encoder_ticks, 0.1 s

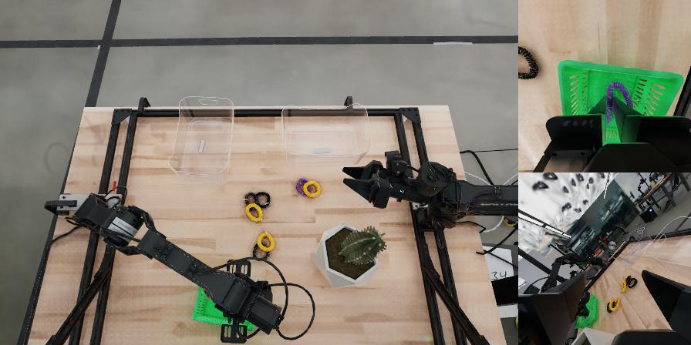R joints -9 26 1 24 5 46, 58 -202 206, 25 97 0, 67 -17 -72, 80. L joints -28 136 111 -66 1 -26, -223 73 38, 0 2 -100, -100 5 0, 8. Camera -298 -3 1024, 41 2 -91, 0 -100 -2
1946,2340,2057,2322,2105,2568,80,1726,3600,3307,1298,2057,1747,8

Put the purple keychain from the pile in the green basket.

1946,2340,2057,2322,2105,2568,80,1726,3609,3291,1322,2057,1744,0
